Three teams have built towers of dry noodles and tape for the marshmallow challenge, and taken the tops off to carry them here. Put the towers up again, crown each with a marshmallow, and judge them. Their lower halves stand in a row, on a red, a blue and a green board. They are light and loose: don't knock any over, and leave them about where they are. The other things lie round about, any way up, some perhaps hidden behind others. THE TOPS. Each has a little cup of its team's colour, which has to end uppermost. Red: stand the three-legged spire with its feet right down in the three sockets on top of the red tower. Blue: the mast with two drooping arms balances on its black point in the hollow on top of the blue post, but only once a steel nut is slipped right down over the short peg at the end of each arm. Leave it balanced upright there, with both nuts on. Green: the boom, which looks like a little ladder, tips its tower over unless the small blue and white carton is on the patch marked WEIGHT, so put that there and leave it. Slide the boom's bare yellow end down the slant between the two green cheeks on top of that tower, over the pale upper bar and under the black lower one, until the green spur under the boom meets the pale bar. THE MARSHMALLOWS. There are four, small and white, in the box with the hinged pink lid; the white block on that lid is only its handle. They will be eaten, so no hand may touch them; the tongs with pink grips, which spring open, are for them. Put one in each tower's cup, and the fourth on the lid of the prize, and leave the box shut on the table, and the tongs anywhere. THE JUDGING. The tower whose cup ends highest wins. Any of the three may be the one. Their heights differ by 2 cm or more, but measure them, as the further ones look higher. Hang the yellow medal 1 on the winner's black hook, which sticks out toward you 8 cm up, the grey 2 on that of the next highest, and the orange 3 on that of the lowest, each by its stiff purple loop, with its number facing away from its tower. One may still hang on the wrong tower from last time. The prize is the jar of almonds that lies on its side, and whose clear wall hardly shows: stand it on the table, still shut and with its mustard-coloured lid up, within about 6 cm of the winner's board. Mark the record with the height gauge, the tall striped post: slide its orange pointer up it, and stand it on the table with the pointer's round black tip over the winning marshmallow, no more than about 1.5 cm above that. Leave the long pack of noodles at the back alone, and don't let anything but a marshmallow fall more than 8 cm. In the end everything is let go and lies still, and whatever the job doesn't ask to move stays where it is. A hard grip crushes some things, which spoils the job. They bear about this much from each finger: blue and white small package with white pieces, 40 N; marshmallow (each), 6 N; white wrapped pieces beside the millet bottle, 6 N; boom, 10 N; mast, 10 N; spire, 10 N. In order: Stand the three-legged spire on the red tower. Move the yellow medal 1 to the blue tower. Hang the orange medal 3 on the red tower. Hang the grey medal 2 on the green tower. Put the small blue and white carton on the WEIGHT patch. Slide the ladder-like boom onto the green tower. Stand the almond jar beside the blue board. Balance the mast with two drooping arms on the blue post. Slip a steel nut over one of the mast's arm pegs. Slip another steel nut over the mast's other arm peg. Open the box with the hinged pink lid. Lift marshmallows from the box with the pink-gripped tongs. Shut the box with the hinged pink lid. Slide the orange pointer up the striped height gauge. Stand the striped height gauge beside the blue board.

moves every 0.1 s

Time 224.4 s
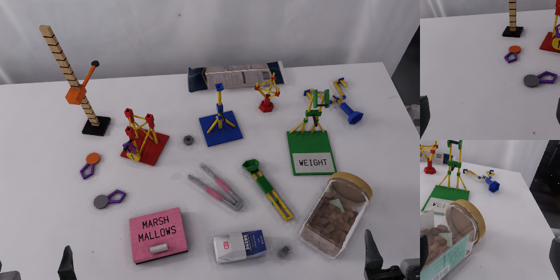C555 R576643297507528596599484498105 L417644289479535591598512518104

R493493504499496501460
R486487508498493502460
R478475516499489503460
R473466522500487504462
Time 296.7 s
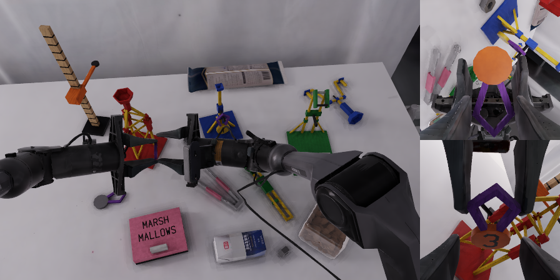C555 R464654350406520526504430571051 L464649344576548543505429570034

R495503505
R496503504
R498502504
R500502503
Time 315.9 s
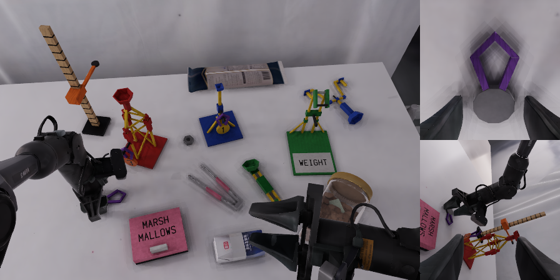C555 R509618291406516529500413548044 L429679330501600500534499406048

L500502500
L500502500
L500502500
L500502501
L500502501
L500502500
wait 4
L500501501500501500495
L500501500500501500495
L500501500500501500490
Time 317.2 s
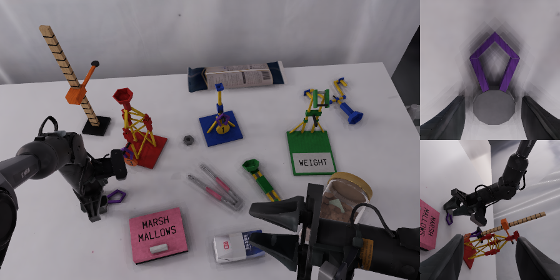C555 R509618291406516529500413548044 L429680330501600500534499406043

L500500500500500500490
L500500500500500500490
L500500500500500500490
L500500500500500500491
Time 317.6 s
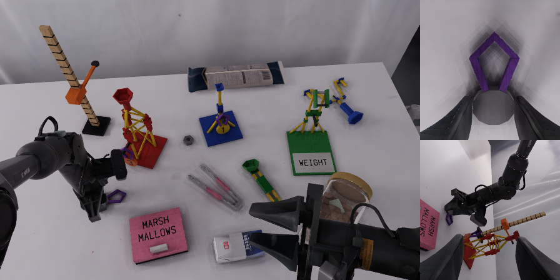C555 R509618291406516529500413548044 L429680330501600500533499406033

L500500500500500500492
L500500500500500500495
L500500500500500500495
L500500500500500500505
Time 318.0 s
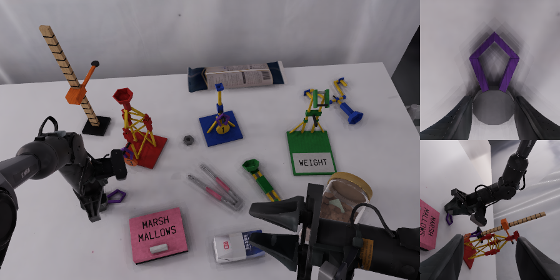C555 R509618291406516529500413548044 L429680330501600500533499406033

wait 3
R498499496503498499509 L500490499
R495498491506496497509 L500480498
R496499492505497497505 L506471499505501501500
R498499496504499498500 L512466500510502502500
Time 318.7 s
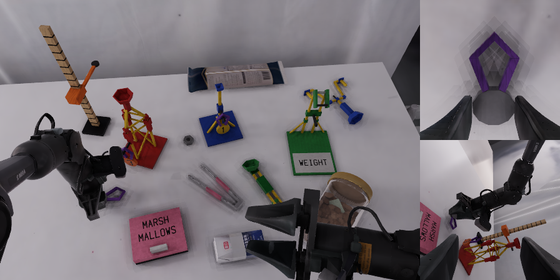C555 R507618288405516526498411546053 L430675330500600503532503405033

R501500501503501498500 L524470500519506503500
R501501502 L532478498525508503500
R501501503 L539482499530513501500
R501501502 L543482500532516498500
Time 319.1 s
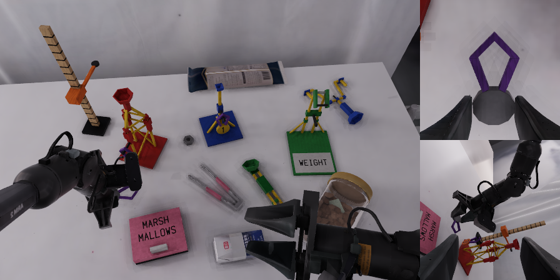C555 R507618288405516526497411545053 L440669328498596527520527406033

R502500502 L545478501532519494500
R502500503 L547475502531521491500
R502500503 L549469501530522487500
R501501503 L551465499528523485500
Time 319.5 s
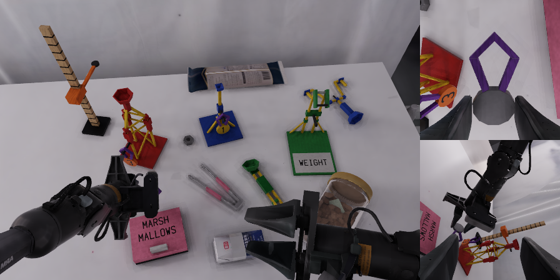C555 R507618288405516526497410544053 L455662327515582555500556417033

R501501502 L552459494526523483500
R502501503 L553455491525523481500
R502501503 L552451483522523479500
R502500503 L551449477519523477500
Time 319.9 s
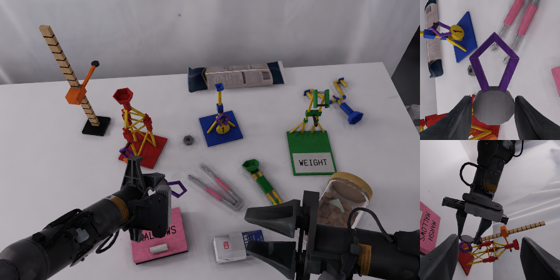C555 R507618288405516526497410544053 L471650324544560567493577436033

R501500502 L548449469516523476500
R501501502 L546449464514523476500
R502501503 L540452458511523477500
R502501503 L535454455508523479500
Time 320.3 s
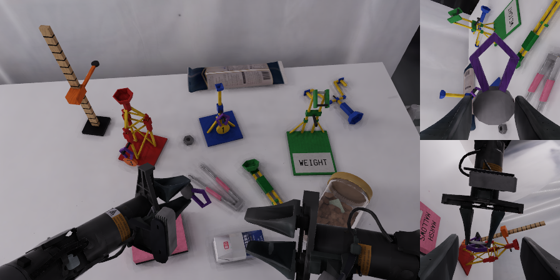C555 R507618288405516526497410544053 L486635313572536560497587450033

R502500503 L528460456506521482500
R501500502 L523466459504519484500
R501501502 L516473466502515487500
R501501503 L511478472501513489500
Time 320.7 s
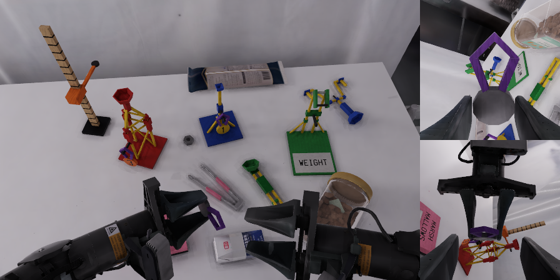C555 R507618288405516526497410544053 L493626301587522545501589455033

R502501503 L506485482501508493500
R502500503 L503490491500504495500
R502500503 L501493498500501497500
R501501502 L500494500
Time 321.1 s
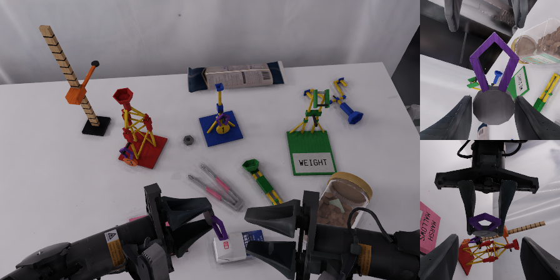C555 R507618288405516526497410544053 L495625298590519540501590456033

R501500502 L500494500
R502501503 L500494500
R502501503 L500494500
R502500503 L500494500
R501500502 L500494500
R501500502 L500494501
R502500503 L500494500
R502500503 L500495500
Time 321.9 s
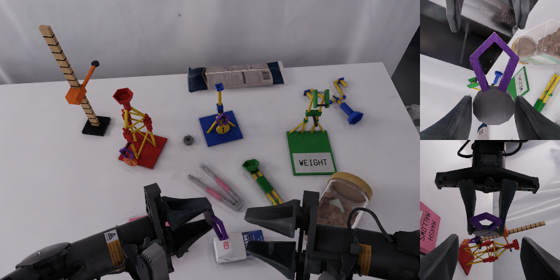C555 R507618288405516526497410544053 L495624298590518540502590456033

R502500503 L500495501
R501500502 L500496501
R501500502 L500496501
R501501502 L500496501
R501500502 L500496501
R501500502 L499496501
R501500502 L499496501
R501500502 L500496501
R501500502 L500496501
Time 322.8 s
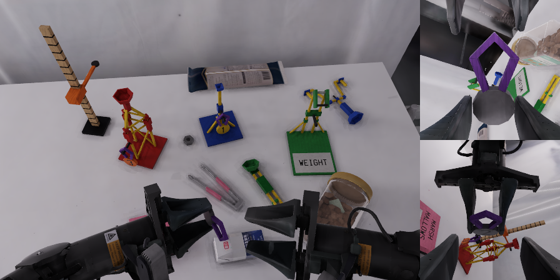C555 R507618288405516526497410544053 L495624298590518540501590456033

R501500502 L500496501
R496502503500501500500 L499496502
R490503504500501501500 L499496501
R486503505 L499496501
R486504507500502501500 L500496501
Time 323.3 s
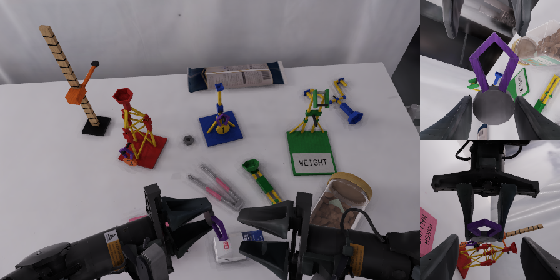C555 R504618288405515526498410543053 L495624297590518540501590456033

R489505508 L500496501
R490503507 L499496502
R491502507 L499496502
R491501507 L499496502
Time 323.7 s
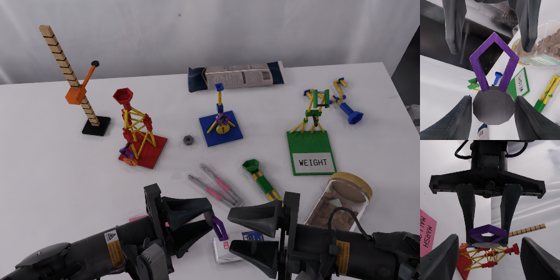C555 R501619289405515527498410543053 L495624297590518540501590456033

R493500506 L500496501
R493500505 L500496501
R492501506 L500496501
R493500506 L499496502
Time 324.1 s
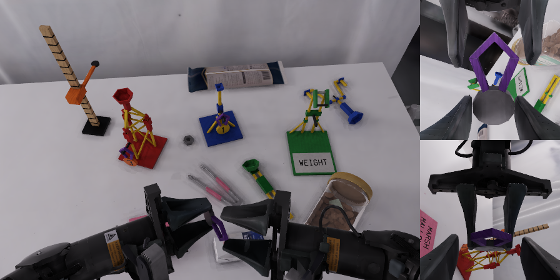C555 R499621290405515527498410544053 L495624297590518540501590456033

R496499505 L499496502
R498499503 L499496502
R498500503 L500496501
R499500503 L500496501
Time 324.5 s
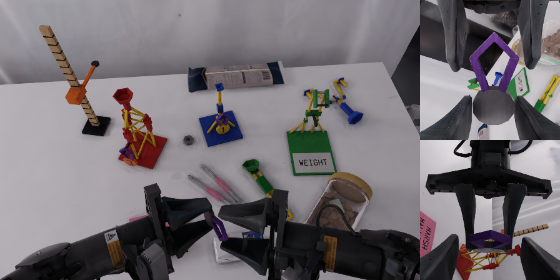C555 R498620290405515527498410544053 L495624297590518540501590456033

R499499503 L499496501
R499499503 L499496502
R499499503 L499496502
R499499503 L500496501
R499499503 L500496501
R499499503 L499496501
R499500502 L499496502
L499496502
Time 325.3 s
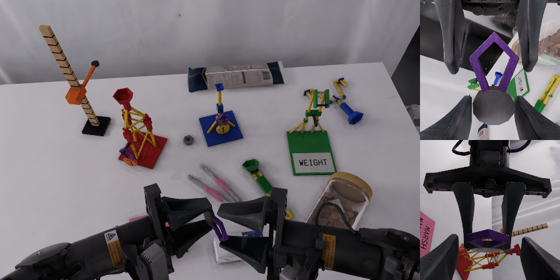C555 R498620291405515527498410544053 L495624297590518540501590456033

L499496501
L500496501
L500496501
R500501500500501501500 L499496501
R500502500 L499496502
R500503500 L499496502
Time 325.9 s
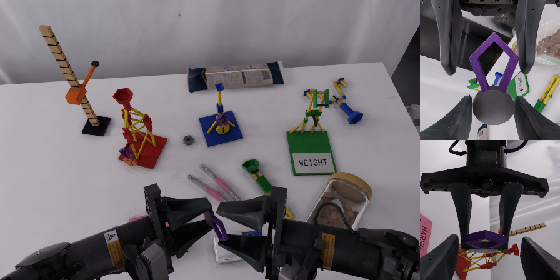C555 R497620291405514528500410543053 L495624297590518540501590456033

R501504499 L500496501
R501505498 L500496501
R501505498 L499496501
R501505498 L499496502
R502505497 L499496502
R502505497 L499496501
R501505498 L500496501
R501505498 L500496501
R501504498 L499496502
R501504498 L499496502
R501504497 L499496502
R501504498 L500496501
R501504498499500499495 L500496501
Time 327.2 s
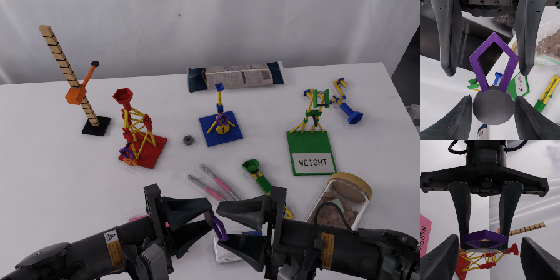C555 R497620291405514529500410543052 L495624297590518539501590456033

R502504498499500499495 L500496502
R502504498499500499490 L499496502
R501504498499500499490 L499496502
R501504498499500499490 L499496502
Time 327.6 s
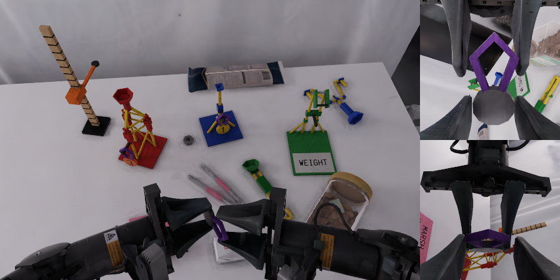C555 R497620291405515529499410543039 L495624297590518540502590456033

R502503498499500500490 L499497502
R502502498499500500490 L500497502
R501501498500500500492 L500497501
R501501498500500500495 L500497501
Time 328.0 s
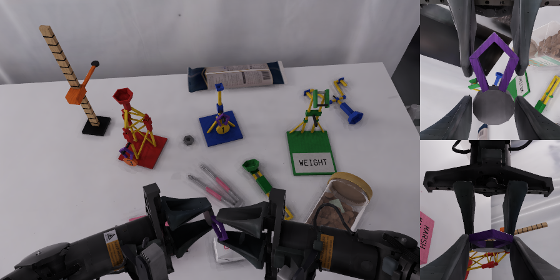C555 R497621291405515528499410544034 L495624298590518540502590456033

R502501499500500500495 L500498502
R502501499500500500505 L500497502
R502501499 L500497501
R501501498 L500497501
R501501498 L500498502
R501501498 L500497502
R502501498 L500497501
R502501499 L500497501
R502501499 L500498502
R501501498 L500497502
R501501498 L500497501
R501501498 L500497501
R501501498 L500498502
R502501498 L500498502
R502501499 L500497501500499499516
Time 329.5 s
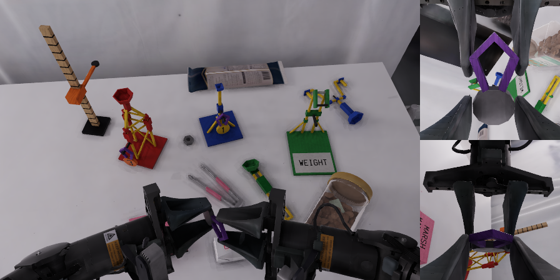C555 R497621291405515528499410544034 L495624298590518540502590456035

R502501499 L500497501500499499516
R501501498 L500498502500499499510
R501501498 L500498502
R501501498 L500498502
R501501498 L499498502
R502501498 L500498502
R502501499 L500498502
R501501499 L500498502
R501501498 L499498502
R501501498 L500498502
R501501498 L500498502
R501501498 L499498502
R501501498 L499498502
R501501498 L500498502
R501501499 L500498502
R502501499 L500498502
R502501499 L500498502
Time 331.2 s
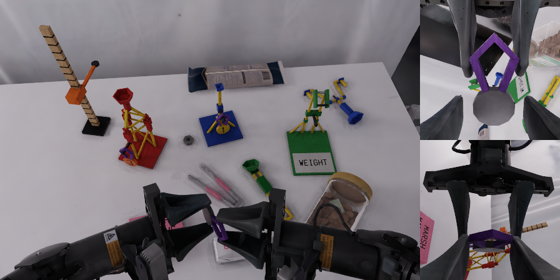C555 R497621291405515528499410543034 L495624297590517540502590456048

R501501498 L499498502
R501501498 L500498501
R501501498
R501501498
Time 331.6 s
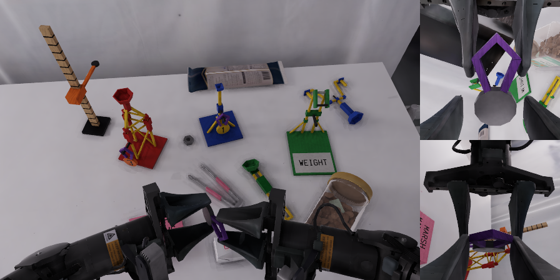C555 R497621291405515528499410543034 L495623298590517540503590455048

R501501498
R501501498
hold
hold
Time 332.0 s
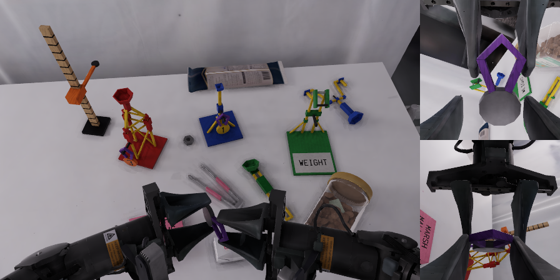C555 R497621291405516528498410544034 L495623298590517540503590456048

hold
hold
R505503509494504500500 L492499498
R510507518489509499500 L484497496
R517513529481516498500 L478498492
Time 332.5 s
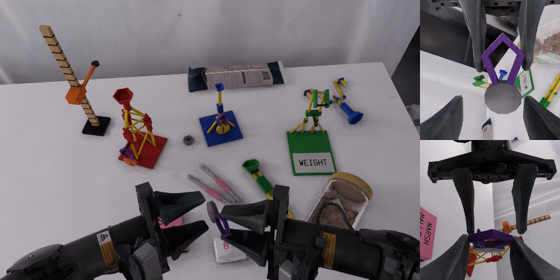C555 R499622294407518532501413550034 L492622298589516542504590457048

R521517537477520497500 L476499488
R527518543474525498500 L475500496498497500500
R531518546473527499500 L474500505497492499500
R534520547472530500500 L467502522495481498500
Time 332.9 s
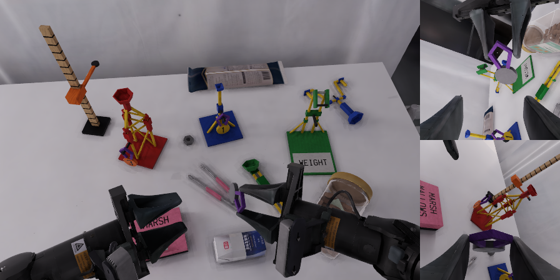C555 R507628306418531549515430570034 L483621298586516548507590457048

R537521547473531501500 L460504535494473497500
R539521545475532503500 L451507543493467496500
R541521545476533504500 L444508546492463495500
R541522544477534505500 L438510541491462495500
